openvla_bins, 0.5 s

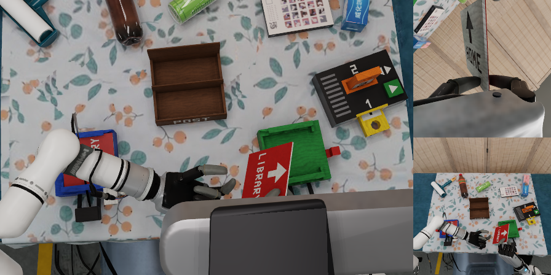R 124 86 848, -12 -96 25, -73 -8 -67, 4, tips -9 87 124, -7 118 130, -14 92 79, -32 91 75, -51 96 71. L 41 72 933, 87 -43 -26, 48 58 65, 23, tips -3 73 134, -2 121 141, 8 87 85, 26 89 81, 44 95 78. Camera 1102, 0 -19 -98

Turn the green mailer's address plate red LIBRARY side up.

130 127 126 127 121 130 0 128 128 128 128 128 128 128 128 128 128 128 128 128 128 128 141 126 131 128 128 128 54 128 128 128 128 128 128 128 128 128 128 128 128 128 128 128
